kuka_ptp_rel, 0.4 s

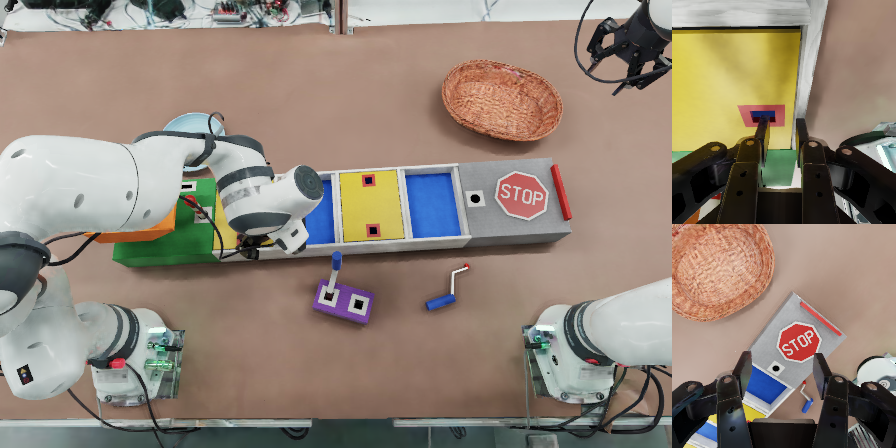R joints 17 -23 -13 -125 -5 104 57, 446 -504 390, -1 0 -100, -76 -65 1, 57. L joints -66 9 5 -139 14 116 18, 215 262 102, -5 55 -83, -100 -5 2, 21. Camera -80 9 1036, 34 2 -94, -1 -100 -2

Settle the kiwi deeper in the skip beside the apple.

R: GRIP(58.1)
L: PTP_REL {A1 0.65, A2 -9.83, A3 0.32, A4 -1.61, A5 0.01, A6 -5.39, A7 7.79}
L: GRIP(64.0)
